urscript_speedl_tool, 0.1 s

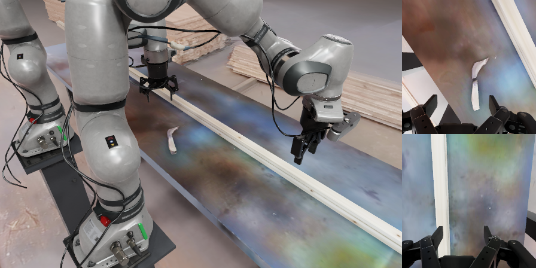R 310 556 652, 0 100 -1, -76 0 -65, 74. L -169 574 1026, -1 100 1, 99 1 16, 89. Camera 756, 0 59 81, 100 0 0

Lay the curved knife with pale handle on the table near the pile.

speedl(in_tool([0.000, 0.000, 0.000, 0.00, 0.00, 0.00]), a=5) # right
rq_move(44) # right
speedl(in_tool([0.002, 0.001, -0.004, 0.00, 0.00, 0.00]), a=5) # left
rq_move(0) # left
